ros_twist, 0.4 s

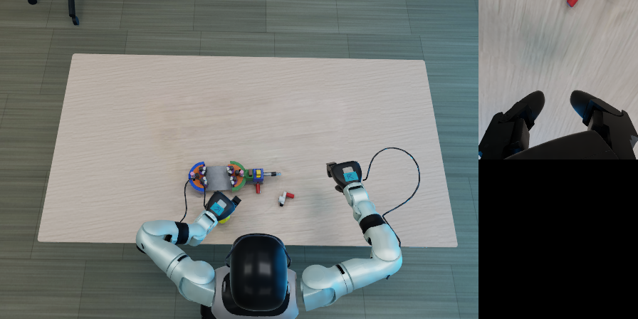R 323 -262 149, 1 1 -100, 90 44 2, 30, tips -11 63 126, -11 100 124, -47 42 56. L 223 103 53, 0 -1 -100, 62 -79 1, 84, tips 18 30 126, 19 127 132, 46 40 54. Camera 59 57 1200, 30 0 -95, 3 -100 1

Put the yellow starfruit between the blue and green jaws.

right_twist: {linear: {x: 0.000, y: 0.000, z: 0.000}, angular: {x: 0.00, y: 0.00, z: 0.00}}
right_gripper: {position: 0.036}
right_thumb: {thumb_x: 0.000, thumb_y: 0.000, thumb_z: 0.000}
right_index: {index_x: 0.000, index_y: 0.000, index_z: 0.000}
right_middle: {middle_x: 0.000, middle_y: 0.000, middle_z: 0.000}
left_twist: {linear: {x: 0.000, y: 0.001, z: -0.046}, angular: {x: 0.00, y: 0.00, z: 0.00}}
left_gripper: {position: 0.089}
left_thumb: {thumb_x: 0.000, thumb_y: 0.000, thumb_z: 0.000}
left_index: {index_x: 0.000, index_y: 0.000, index_z: 0.000}
left_middle: {middle_x: 0.000, middle_y: 0.000, middle_z: 0.000}
